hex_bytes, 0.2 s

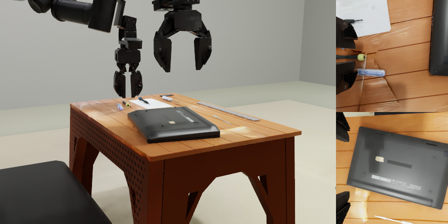R 39 126 1009, 1 100 0, 88 -1 48, 82. L -141 238 1351, 0 100 -1, -95 -1 -32, 23. Camera 284, 0 22 98, 100 1 0

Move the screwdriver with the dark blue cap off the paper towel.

8008008008008008000007287097FF7F27EF7AFB4A
